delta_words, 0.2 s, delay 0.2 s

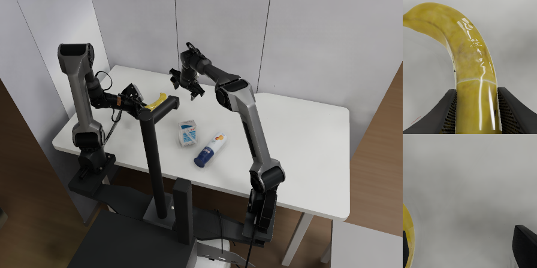R -65 873 1059, -14 95 29, 79 28 -54, 78. L -235 952 1043, 71 59 37, 47 -1 -88, 29. Camera 1030, 0 73 68, 100 0 0

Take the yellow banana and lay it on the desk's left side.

R right 0 open 2 L left 41 down 35 away 7 tipaway 1 ccw 8 tipright 1 close 7
